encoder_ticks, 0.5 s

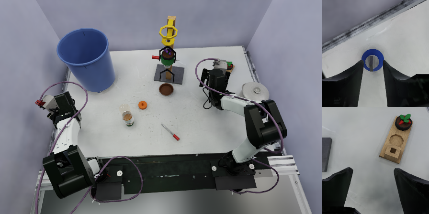R joints 14 94 45 22 25 11, 438 -266 116, 89 -22 -39, -24 -97 1, 79. L joints 20 69 37 -17 -29 -29, 250 475 108, 36 68 -64, 88 -48 -1, 35. Camera -158 35 957, 47 -2 -88, -5 -100 0
2207,3112,2561,2304,2337,2175,79,2274,2827,2469,1860,1713,1720,35

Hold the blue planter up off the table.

2085,3230,2719,2190,2181,2112,79,2274,2827,2469,1860,1713,1720,35
